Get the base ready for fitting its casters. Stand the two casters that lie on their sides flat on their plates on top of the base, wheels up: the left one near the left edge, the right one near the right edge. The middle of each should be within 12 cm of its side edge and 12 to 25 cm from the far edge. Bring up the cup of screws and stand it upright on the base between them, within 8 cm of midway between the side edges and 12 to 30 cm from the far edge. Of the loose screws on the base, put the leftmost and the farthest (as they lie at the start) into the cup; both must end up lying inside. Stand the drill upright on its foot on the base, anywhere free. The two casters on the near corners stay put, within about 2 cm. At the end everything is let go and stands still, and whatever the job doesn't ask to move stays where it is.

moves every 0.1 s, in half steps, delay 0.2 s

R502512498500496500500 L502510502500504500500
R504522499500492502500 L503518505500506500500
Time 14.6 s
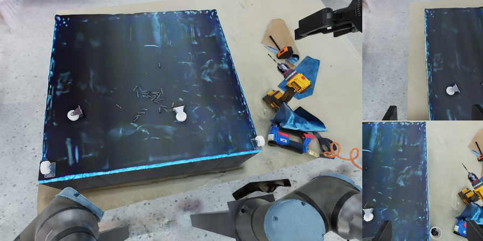C566 R580583339494588547599499516088 L397584311493587549599500514087

R511552498501480504500 L506538509502514498500
R515572497503472505500 L508550512504520499500
R524610495505458507500 L511572517505528497492
R526628493505452507500 L512582519504532499492
R530646492504446509500 L516596522505536497489
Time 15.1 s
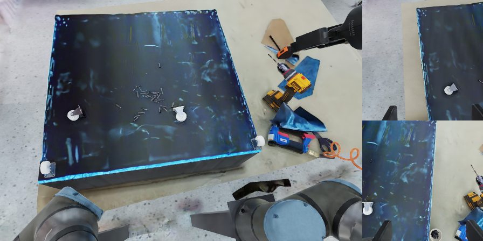C566 R582592339487588547597500526088 L398590312497587550600499507087

R528646491504444509500 L516598524507538497500
R532646492504444509500 L516600524507540497492
R530648492504444509500 L516600524507540497495
R530648492504444509500 L516602522505540497491
R531648490504444511500 L516600522505538497495
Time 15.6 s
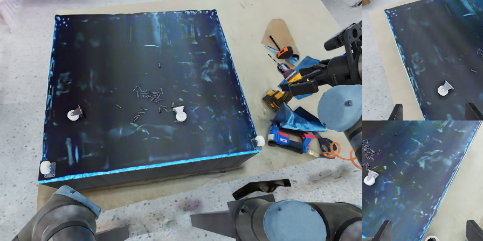C566 R589626337461584538574505567088 L402613317515584552597498475074

R533646490504446509500 L516600522505538497492
R533648490504446509500 L518600522507538497500
R531648490504444509500 L520600520505538497492
R532648492504444511500 L523600519505538497495
R532646492504444509500 L525600519505540497495
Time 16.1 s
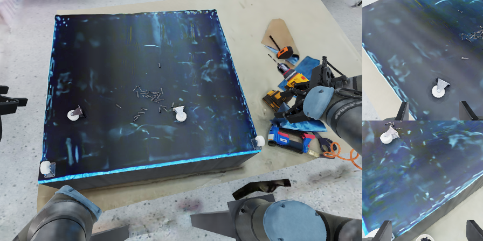C566 R596660335442579519538506592088 L406636322533581548585497447063

R533646490504446509500 L525600519507540497500
R533646490506444509500 L525600517507540497500
R533648490504444511500 L525598515507538497500
R533646490504444509500 L524586513505532497500
R531644490504446509500 L522574513505528497500
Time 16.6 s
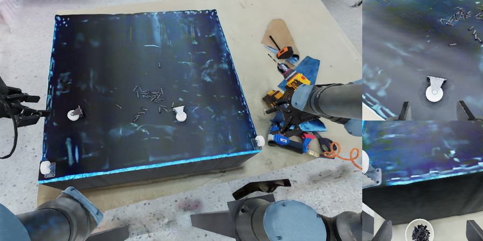C566 R603694332433574493494504600088 L411659326548579539564499424058

R511614486505458507500 L514552509502520498500
R491584486503468507500 L511538508502516498500
R486540491502484502500 L503516505500508500500
R495518497500492500500 L502506502
hold
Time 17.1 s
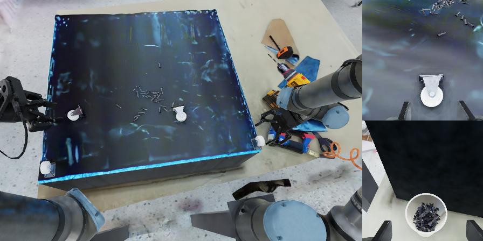C566 R606720329435571472461500592088 L415673328556577532549500413058

hold
hold
hold
R485516495 L511516506
R470532488 L524534513
R457544479 L533550517
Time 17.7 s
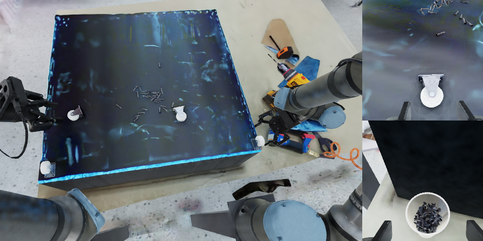C566 R606721329436571471459500591088 L415673329556577531549500413058

R456546477 L535550517
R465538481 L528540512
R473530484 L523530509
R487514493500500502466 L511516504500500498464
R493508494500500502466 L508510502500500498464
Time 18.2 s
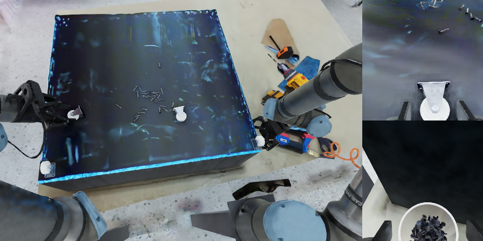C566 R598729326436571471459500591088 L421682332556577531548500413058

R498502498500500500468 L502502498500500500465
R500502498500500500486 L502502498500500500482
R500502498500500500485 L500502498500500500485
R500502498500500500485 L502502500500500500485
R508478500 L500490500500500500485
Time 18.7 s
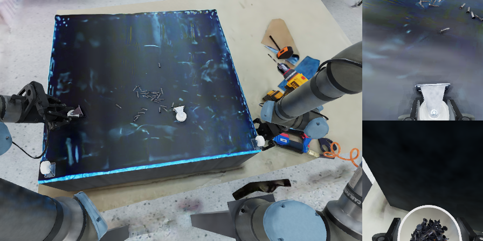C566 R596731325436571471459499591069 L422684333556577531548500413037

R516454501 L500480500
R526406501 L498462502504506509490
R532380504 L497452505507514518490
R525354505 L494452521510522529490
R514352503 L489458534512524531490
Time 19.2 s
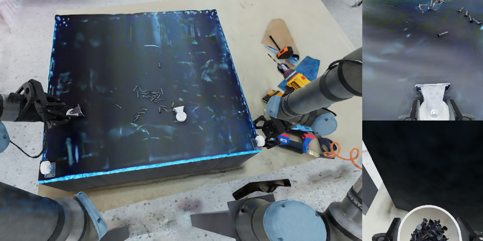C566 R599720325436571471459500591069 L422680333555578531547502412037

R504346501 L486474550514524533490
R506346501 L483484554514524533490
R498346508 L484494560514526533490
R492348511 L482496558514526533490
R468356526 L484498560512526533490
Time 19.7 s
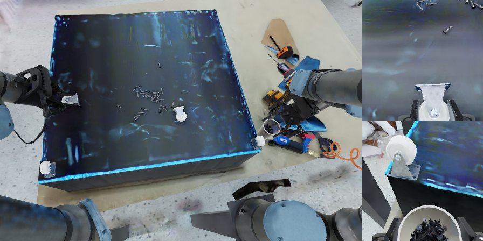C566 R602689326436571471459500591069 L420673340541586530529518406037

R454362538 L482498558512526533490
R423386556 L484498560512526533490
R409404567 L484498560514526533490
R388438579 L484498560514526533490
R383458584 L484498560514526533490
